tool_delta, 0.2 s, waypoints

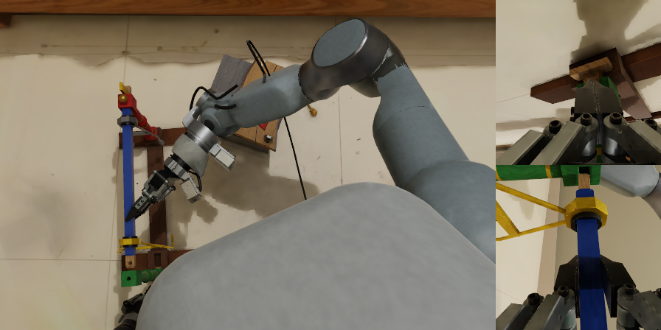R -243 904 87, -65 1 -76, 0 -100 -1, 18. L -236 1165 -58, 21 75 62, -91 -8 40, 0. Camera 1203, 0 98 22, 100 0 0

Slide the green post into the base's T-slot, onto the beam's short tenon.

R499502501500500500482 L497501502500500500500
